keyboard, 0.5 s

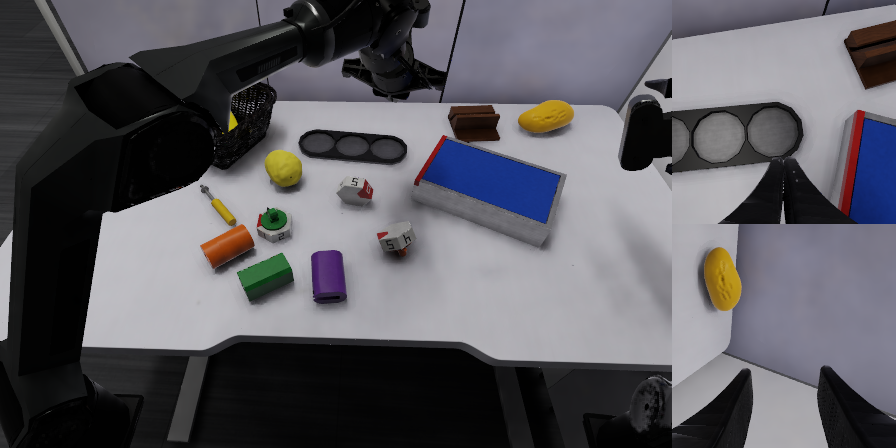R 412 300 449, 4 35 94, -15 -92 35, 36. L 90 355 560, 17 79 58, 96 0 -27, 0. Camera 536, -1 77 63, 100 1 0

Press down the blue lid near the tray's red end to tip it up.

R> a11 f33 w11 k2 q10 l3 x1 L> d39 f44 s5 e1 j1
